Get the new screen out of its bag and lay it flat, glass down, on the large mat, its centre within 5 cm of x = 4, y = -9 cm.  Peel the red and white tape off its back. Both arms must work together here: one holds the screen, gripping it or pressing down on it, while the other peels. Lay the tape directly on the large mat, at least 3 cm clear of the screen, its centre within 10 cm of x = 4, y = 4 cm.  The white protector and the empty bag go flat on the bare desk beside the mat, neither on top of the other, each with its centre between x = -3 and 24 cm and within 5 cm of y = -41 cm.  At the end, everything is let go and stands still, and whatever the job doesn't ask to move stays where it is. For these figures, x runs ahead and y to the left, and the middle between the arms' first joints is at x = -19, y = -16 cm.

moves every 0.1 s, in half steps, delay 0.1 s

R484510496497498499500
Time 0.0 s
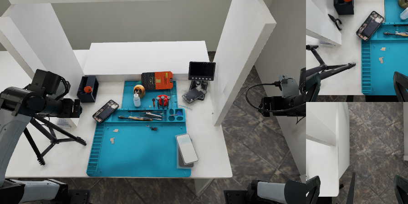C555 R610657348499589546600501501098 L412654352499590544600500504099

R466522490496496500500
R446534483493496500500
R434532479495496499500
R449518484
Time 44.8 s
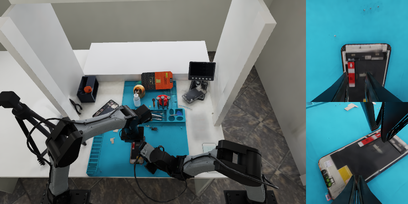C555 R480725329431557543553500585006 L471721347501600501600499503025

R498514480497494495500 L491516501495500503500
R498514480497494495500 L491520501496500505500
R498514480498494497500 L490524499494500506500
R498514480498494497500 L489528497492500507500
R498516480497494495500 L489530497492500507500
R498516480497494495500 L489530497492500507500
R498514480497494495500 L489530497492500507500
R498514480497494495500 L489530497492500507500
R498514480497494495500 L489530497492500507500
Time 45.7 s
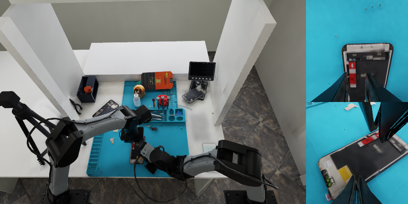C555 R480725329431557543553500585006 L471723346500600500600500502025

R498514480497494495500 L490524499494500506500
R498514480497494495500 L495512499
R498514480497494495500 L499504498
R498514480498494497500 L499504498
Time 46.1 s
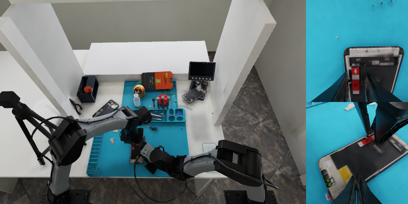C555 R480725329431557543553500585006 L470724346499600498600501502024

R498514480498494497500
R498516480497494495500
R498516480497494495500 L499504498
R498514480497494495500
R498514480497494495500
R498514480497494495500
R498514480497494495500
R498514480497494495500
R498514480497494495500
R498514480498494497500
R498514480498494497500
R498516480497494495500
R498516480497494495500
R498514480497494495500 L500502500500500500494
R498514480497494495500 L500502500500500500494
R498514480497494495500 L497502499501500502488
R498514480497494495500 L496502500499500503489
R498514480497494495500 L494502501499500503491
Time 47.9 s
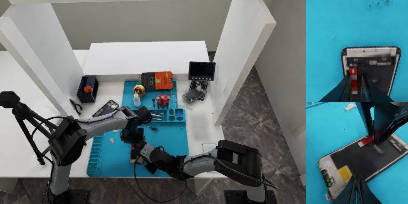C555 R480725329431557543553500585006 L470724346499600498600501502010

R498514480497494495500 L498502501501500502494
R498514480497494495500 L500502500501500502495
R496512481496494498500 L500502500501500502495
R496512481496494498500 L500502500501500502495
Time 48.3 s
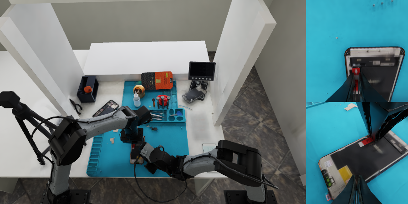C555 R480725329431557543553500585006 L470724346499600498600501502008

R496512481498494497500 L504494502503500498504
R499514482498494497500 L505484504
R498514480498494497500 L505478504507500496500
R499514482497494495500 L510472508510500494500
R499514482497494495500 L510468508512500493500
R498514480498494497500 L509464507517500493500
R496512481496494498500 L510460508518498492500
R499514482497494495500 L509458511521498492500
R498514480498494497500 L508454514521498492500
R496512481498494497500 L508450514524498493500
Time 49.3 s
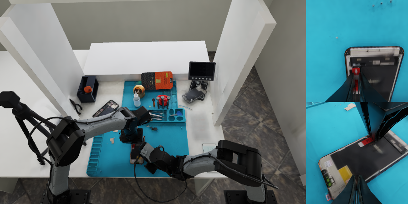C555 R480725329431557543553499585006 L470724346501600501600499502008

R499514482497494495500 L511448514525498492500
R499514482497494495500 L512444516528498493500
R498512480496494498500 L512442516527498491500
R496512481496494498500 L513438518527498491500
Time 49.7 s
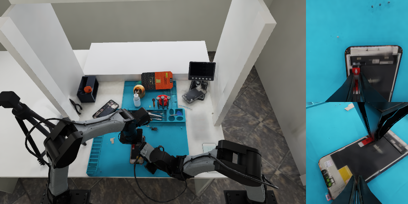C555 R480725329431557543553499585006 L470724346502600506600498502008

R499514482498494497500 L514436520527498491500
R499514482497494495500 L515434521529498490500
R499514482497494495500 L496438516522498490500
R499514482498494497500 L478442510517496490500
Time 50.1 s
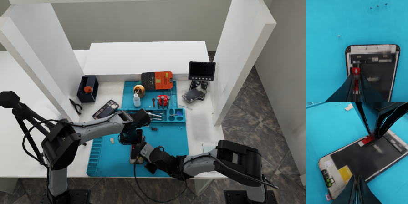C555 R480725329431557543553499585006 L469722346502600509600498502008

R499512482496494498500 L453448500509498492500
R501514486496496498500 L435456496503498494500
R501514486496496498500 L453458502504500491500
R497502488497496499500 L460458498500502488500
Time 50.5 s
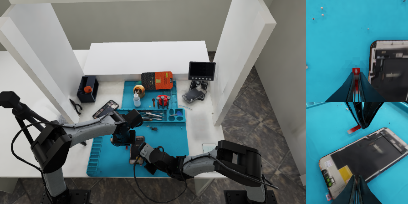C555 R480725328430557543552499585006 L458722344500600507600500505008

R494488490499496503500 L454462490497502488500
R488470491500496507500 L461476488495502491500
R484454493502496511500 L472490488494504497500
R487436494502496515500 L492498491496504498500
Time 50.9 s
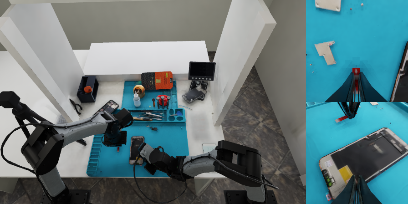C555 R479725328430557543552499586006 L450724342498600501600502506008

R491420496503496517500 L499502494497504499500
R504414495503498517519
R512410497506500518519 L505492501
R516408504507502519509 L506488503
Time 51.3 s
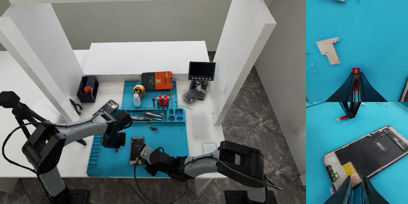C555 R481722325429559539549501587024 L449725341497600499600503505008

R510416508507504519500 L506488503
R508424509507504517516 L506490503
R509428511507504517516 L506488503
R511426510507504517507 L506488503
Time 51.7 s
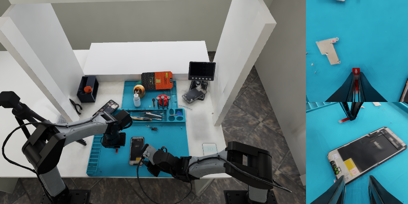C555 R483721324429559539549501587039 L449725341497600499600503505008

R511422510506504518500 L506488503
R511422510507504519500 L506490503
R509424511507506519500 L506490503
R504430514507506517500 L506488503
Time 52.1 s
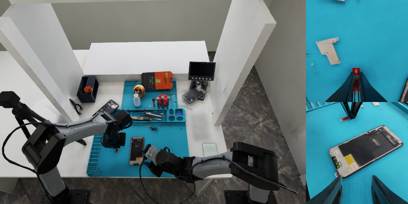C555 R486719323429559538548501588039 L449725341497600499600503505008

R498430517507506517500 L506488503
R498432517507506517500 L506488503
R496430516508506518500 L506488503
R496430516508506518500 L506490503
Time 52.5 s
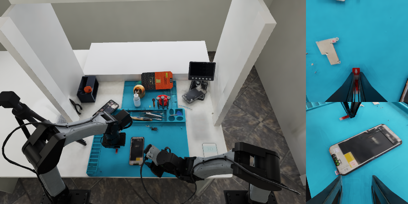C555 R486719323429559538548501588039 L449725341497600499600503505008

R496432516508506518500 L506490503
R496440516507504517500 L506488503
R498458513504504511500 L506488503
R502482511503504505500 L506488503
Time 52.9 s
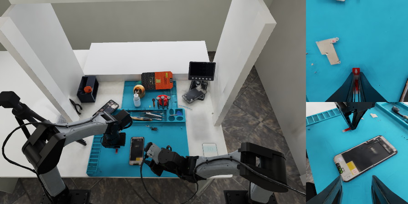C555 R485711323425553540548502588039 L449725341497600499600503505008

R502494508 L506490503
R504498507 L506488503
R503498505 L506488503
R501498506 L506490503
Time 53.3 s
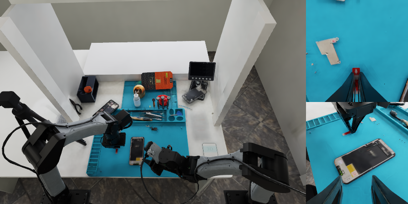C555 R485711324425552541549502587039 L449725341497600499600503505008

R500498504 L506490503
R500498504 L506488503
L506490503
L506490503
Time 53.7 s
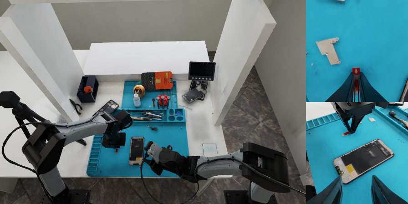C555 R485711324425552541549502587039 L449725341497600499600503505008

L506488503
L506490503
L506488503
L506488503
L508486505503500494500
L508484505503500494521
L506486503501500495521
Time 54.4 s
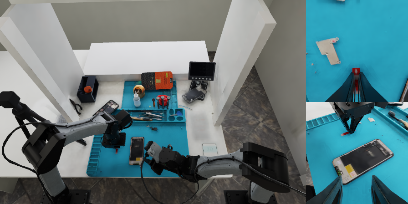C555 R485711324425552541549502587039 L448725341496600498600504505015

L511486503503502494513
L519486500505502492500
L519486500505502492500
L517486502502502492500
L520476507506502490500
L525466511509502488500
L530446515513502483500
L534428519518502480500
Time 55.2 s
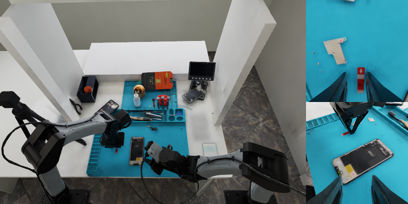C555 R485711324425552541549502587039 L448725341496600497600504506028

L531400517520502479519
L524374514520502479519
L522366513519502482522
L523370512519502482514
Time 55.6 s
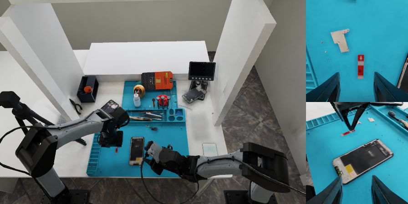C555 R485711324425552541549502587039 L447715340498600498600502506053

L523400515518502483507
L523428515516502484500
L522444513514502485500
L522448510515502486500
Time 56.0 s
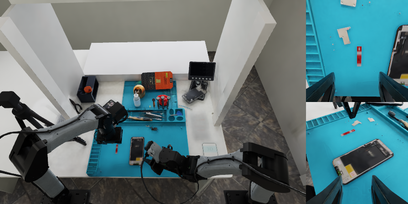C555 R485711324425552541549502587039 L447709340499600500600501506060

L523448512515504486500
L522448513515502486500
L518454510513502487500
L512470505507502491500
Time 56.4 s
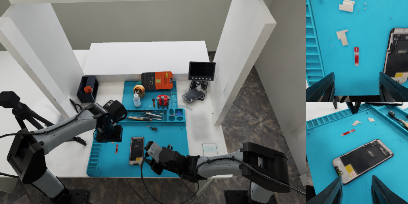C555 R485711324425552541549502587039 L449704342504600505600496506060

L506488499
L505500497
L503502498
hold
